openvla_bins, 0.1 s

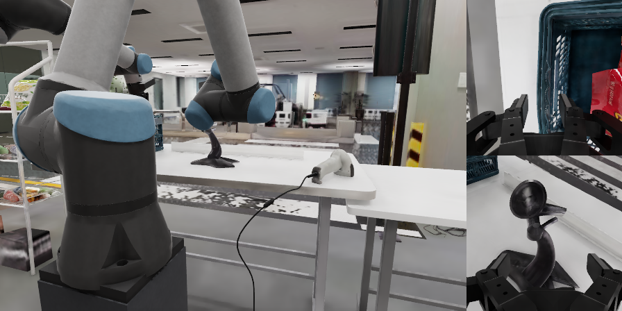R -59 -101 969, -14 42 90, 93 -25 26, 85. L -435 -203 1340, 9 86 50, -26 50 -82, 35. Camera 225, 0 -98 -19

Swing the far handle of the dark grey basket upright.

128 128 128 128 128 128 254 128 129 128 128 128 128 107
